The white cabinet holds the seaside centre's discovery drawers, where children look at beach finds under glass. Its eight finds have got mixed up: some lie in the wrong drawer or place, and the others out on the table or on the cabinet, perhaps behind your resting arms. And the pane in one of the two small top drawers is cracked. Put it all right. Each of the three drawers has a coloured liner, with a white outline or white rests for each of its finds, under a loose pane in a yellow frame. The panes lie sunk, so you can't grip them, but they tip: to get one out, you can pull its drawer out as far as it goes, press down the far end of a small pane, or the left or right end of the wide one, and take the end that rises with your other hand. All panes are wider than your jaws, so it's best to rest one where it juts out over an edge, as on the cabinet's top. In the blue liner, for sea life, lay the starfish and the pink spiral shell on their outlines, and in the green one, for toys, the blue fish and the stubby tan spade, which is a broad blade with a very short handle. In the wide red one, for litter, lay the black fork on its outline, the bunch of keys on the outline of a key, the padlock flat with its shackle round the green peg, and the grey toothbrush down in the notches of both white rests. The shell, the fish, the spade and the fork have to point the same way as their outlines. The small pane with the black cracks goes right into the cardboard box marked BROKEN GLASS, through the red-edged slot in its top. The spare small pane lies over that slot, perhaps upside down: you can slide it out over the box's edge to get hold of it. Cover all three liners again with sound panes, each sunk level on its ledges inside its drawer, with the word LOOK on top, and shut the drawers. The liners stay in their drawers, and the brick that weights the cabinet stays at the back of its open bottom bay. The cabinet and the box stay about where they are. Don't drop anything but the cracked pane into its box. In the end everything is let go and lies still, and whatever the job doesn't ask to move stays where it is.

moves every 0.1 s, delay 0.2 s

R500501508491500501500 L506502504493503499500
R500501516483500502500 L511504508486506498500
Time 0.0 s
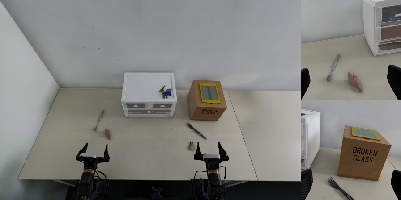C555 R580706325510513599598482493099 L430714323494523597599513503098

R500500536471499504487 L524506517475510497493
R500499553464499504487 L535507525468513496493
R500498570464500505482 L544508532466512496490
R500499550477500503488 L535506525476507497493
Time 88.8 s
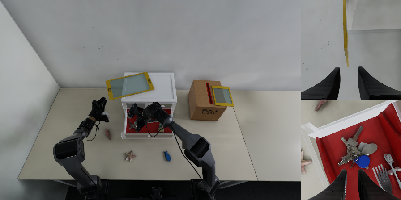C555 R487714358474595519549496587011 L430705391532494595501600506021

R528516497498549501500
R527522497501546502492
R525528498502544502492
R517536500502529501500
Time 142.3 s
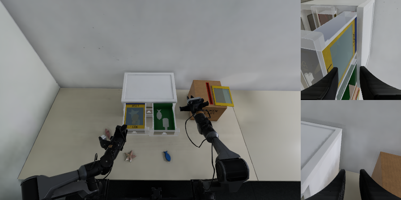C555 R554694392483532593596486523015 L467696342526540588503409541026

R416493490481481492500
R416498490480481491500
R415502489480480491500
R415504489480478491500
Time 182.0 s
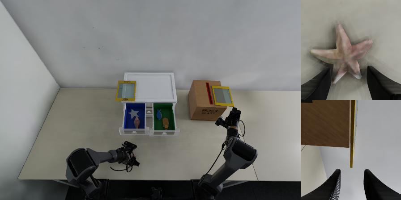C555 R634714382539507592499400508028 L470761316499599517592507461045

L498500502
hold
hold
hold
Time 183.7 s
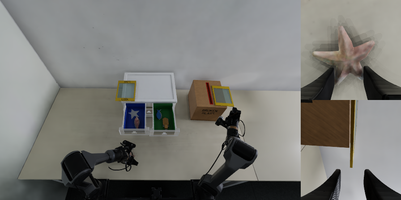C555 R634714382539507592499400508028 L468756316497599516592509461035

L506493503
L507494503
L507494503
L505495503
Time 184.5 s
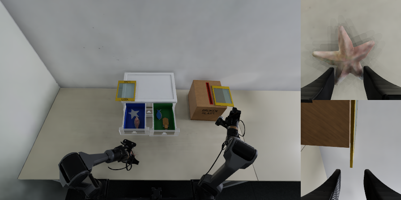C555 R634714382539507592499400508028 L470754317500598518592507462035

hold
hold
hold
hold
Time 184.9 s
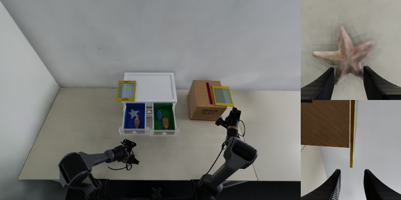C555 R634714382539507592499400508028 L469754317499598518592508462035

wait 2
L500487502503499497490
L500474504505497494490
L501452507510494488490
L501436509513492483490
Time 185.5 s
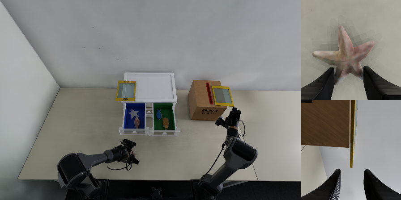C555 R634714382539507592499400508028 L470750318503598521593505462035

L501426512515491481490
L501423513514490480490
L501423513512490482490
L501423514511490483490
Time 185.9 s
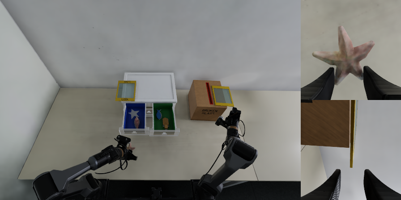C555 R634714382539507592499400508028 L471727321520591537595492470035

L501431525506487488490
L502439537501484492490
L504462555493482499490
L506485567486480505490
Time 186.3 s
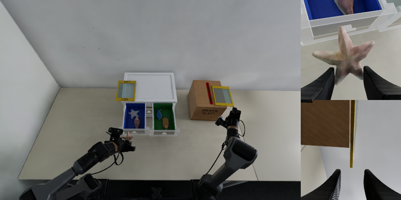C555 R634714382539507592499400508028 L471701328529582550596478481035

L507505574483481507490
L507514576483482506490
L507514572487485503490
L506514567490487502490
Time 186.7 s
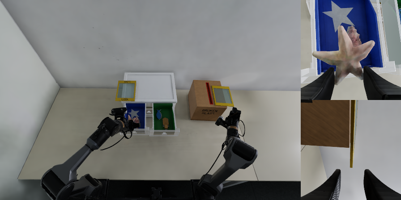C555 R634714382539507592499400508028 L475698352514590541598483504035

L504523547492491502490
L502532530493494502490
L500539514493496502490
L500541508494497502490
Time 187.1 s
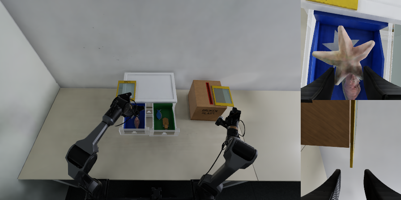C555 R634714382539507592499400508028 L477704370507594533598487516035

L500533505497498501490
L499527504
L499517503
L499511503
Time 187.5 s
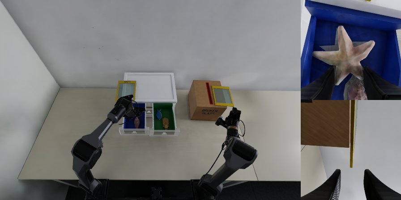C555 R634714382539507592499400508028 L478713371505596528598490518035

L498508503
L498508503
L498508503499499500514
L498508502499499500511
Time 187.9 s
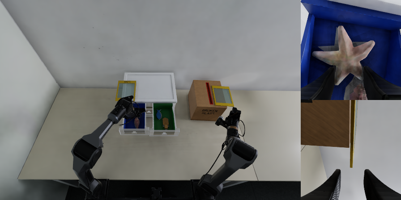C555 R634714382539507592499400508028 L478714371505596528598489518035

L498506502499499500509
L499504501
L500502500
hold
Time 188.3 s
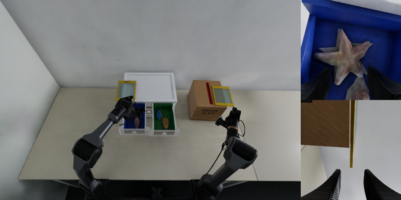C555 R634714382539507592499400508028 L477716372505596528598489519046

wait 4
L500486498
L499473495501500500500
L496458497507497496500
L493448499514494491500
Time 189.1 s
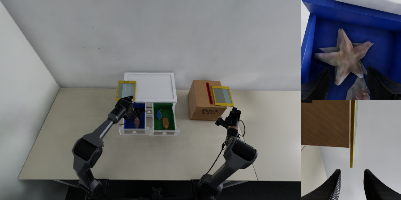C555 R634714382539507592499400508028 L477714372505596527598490520046

L486452504523487483495
L480462509529481477495
L476474513531478472494
L476478515532478469500
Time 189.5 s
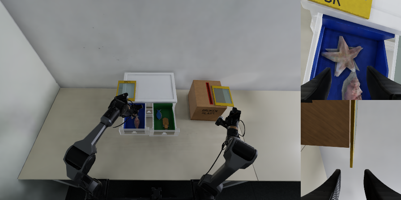C555 R634714382539507592499400508028 L473701371514587546591471528042

L475481516532479466494
L475483515532480464495
L473487515530481465493
L480488510521488474495
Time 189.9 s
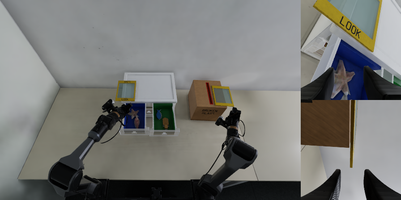C555 R634714382539507592499400508028 L464700375525560576565432533034

L481491509521490472500
L481498509521493470495
L475505511522492465495
L480504509517494471500
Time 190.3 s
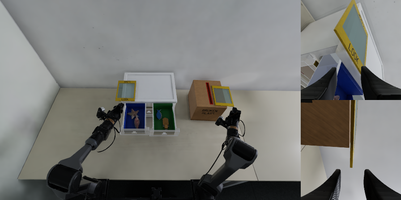C555 R634714382539507592499400508028 L456700379526532591533408522027

L487500505514498479500
L495496502509500489500
L499495501505501495500
L502497500
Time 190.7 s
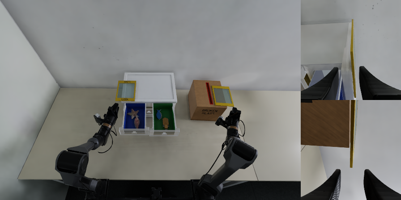C555 R634714382539507592499400508028 L449703381525510596503401510025

L502498500
L502499500
L502499500
L502499500
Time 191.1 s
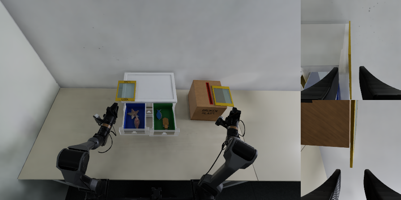C555 R634714382539507592499400508028 L449702381526509596502400509025

hold
hold
hold
hold
